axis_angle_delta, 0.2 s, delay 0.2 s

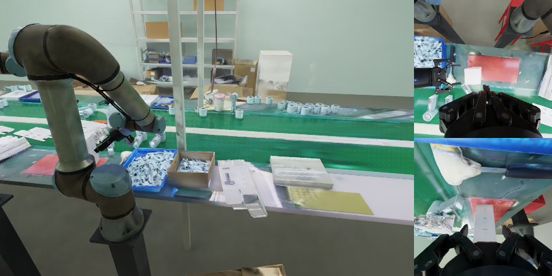R 363 -23 108, -7 80 -59, -100 -9 0, 88. L 368 101 263, 0 0 -100, -9 100 0, 2. Camera -525 -686 678, 87 12 -47, 14 -99 0

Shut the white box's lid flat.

done
